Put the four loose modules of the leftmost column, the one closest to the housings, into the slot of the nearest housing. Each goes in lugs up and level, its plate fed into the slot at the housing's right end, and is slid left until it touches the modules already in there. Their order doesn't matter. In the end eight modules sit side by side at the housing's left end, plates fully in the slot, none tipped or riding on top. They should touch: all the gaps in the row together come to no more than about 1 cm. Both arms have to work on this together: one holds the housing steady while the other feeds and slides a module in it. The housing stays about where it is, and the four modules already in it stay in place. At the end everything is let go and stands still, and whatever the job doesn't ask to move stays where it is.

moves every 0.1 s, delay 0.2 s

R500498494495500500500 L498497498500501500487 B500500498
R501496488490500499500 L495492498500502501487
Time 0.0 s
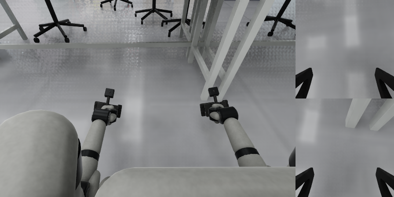C546 R590657385516564575597477500089e577605267 L448658384489565575598520497089e456605266

R501489484486500500500 L495488495499505500493
R502488480483499500500 L494484494499506500500
R502480480482499499500 L492480493499505500500
R502477479481499499500 L490478493499505501500
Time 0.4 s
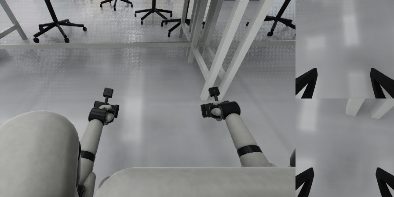C546 R590655379516576563597477502089e579604268 L447655382492567574597521492076e453605264

R501471481483499500500 L489471493499506501500
R503465484485499499500 L489466492499506500500
R502457490489499499500 L489457492499506501500
R502451494493499500500 L490452491499507501500
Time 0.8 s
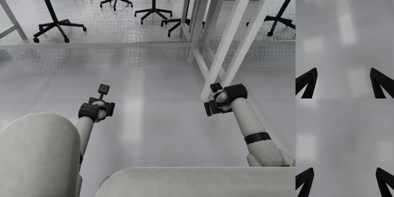C546 R590646369516590541597479508089e585598273 L444646379497569573596521484076e445602260

R510445499498498498500 L488446489498509501500
R511464499498501497500 L490464492498506501500
R508461500500499498500 L490457492499506502500
R501471498499501499500 L495470494499505500500
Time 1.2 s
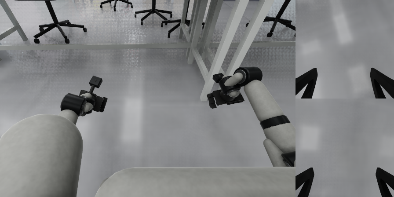C546 R591627368513593535597481513089e595584278 L441627374503571571594521474076e438592257

R505461499500499500500 L490457491499507501500
R502470498498502499500 L494468494499505500500
R506461499500499499500 L489455493500506502500
R503469500500500498500 L496469495499505500500
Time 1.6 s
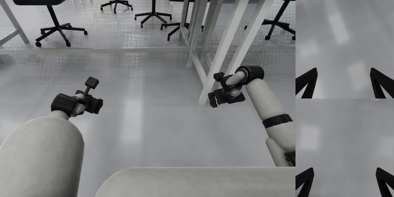C546 R587630369512593535597482514089e592587279 L434630371508573568592521467076e429593254

R504481498498503497500 L497481498
R504469500499501499500 L494468495500505500500
R501473497498502499500 L496470495500505500500
R505461499500499499500 L490456492499507502500
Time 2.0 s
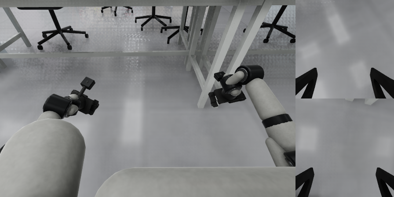C546 R588631365514593535597481512089e592589275 L432633367513574566589521460076e425591250

R502469498498502498500 L495466495499505501500
R505460500500499499500 L490456493499506502500
R504469499499501499500 L496469495500505500500
R504481498498503497500 L496481497
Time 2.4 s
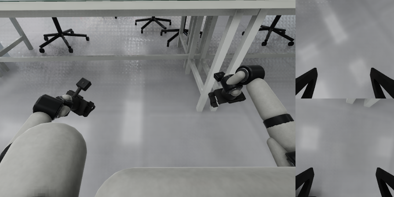C545 R587630373513593535597482513089e591588283 L428630372517576563586520452076e420588256

R504469499500501499500 L496468494499505500500
R500473497498502500500 L496472493498504500500
R506461499500499499500 L490456493499507502500
R503469498498502498500 L495466496500505501500
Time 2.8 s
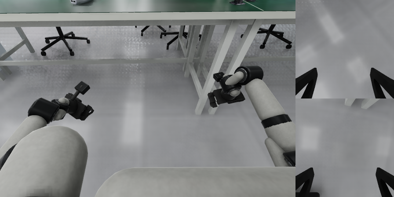C546 R588628371513593535597482513089e592586281 L427630366520577560583519448076e420583250

R506461499500499499500 L489457492499507501500
R503469500499501499500 L498470494499506500500
R503481498498503497500 L496482497
R503469500500500499500 L495469494500505501500
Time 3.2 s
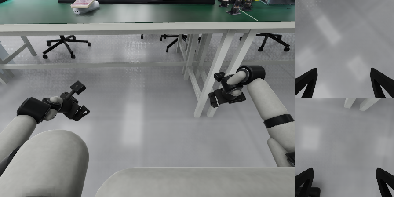C545 R590625367512593535598482513089e594583277 L427624361525578557578518440076e418577246

R500472498498501499500 L493470495500504500500
R505461499500499500500 L490457493499506501500
R502470498498502499500 L497468495499505500500
R505460500500499499500 L491458492499507502500
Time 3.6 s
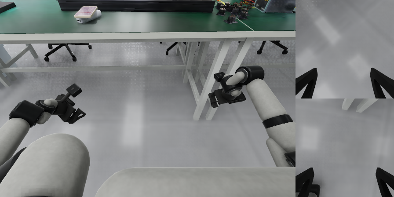C547 R587630367512593536597481515089e592587278 L420631355526579555576518438076e416580240

R504469500500501498500 L496470493499506501500
R504480499498503497500 L496482498
R503469500499501499500 L496470493499505500500
R502473497498502499500 L493470494499504500500
